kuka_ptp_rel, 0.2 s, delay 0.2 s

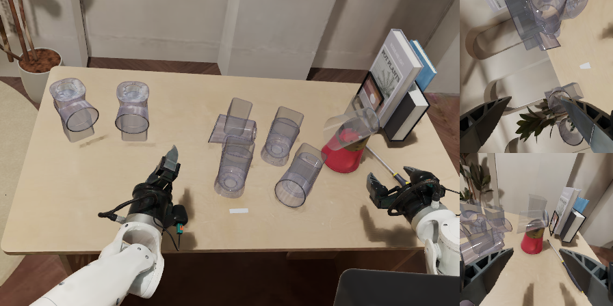R joints -97 -69 98 -114 6 37 15, 521 -264 168, 92 12 -37, 20 -96 18, 85. L joints 86 -33 -47 -105 56 35 11, 503 245 154, 100 -10 -3, 1 37 -93, 81. Camera -27 188 851, 63 -10 -77, 2 -99 14

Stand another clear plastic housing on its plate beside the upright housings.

L: PTP_REL {A1 1.44, A2 -0.86, A3 -3.68, A4 2.62, A5 -7.88, A6 -5.79, A7 3.01}
L: GRIP(82.5)
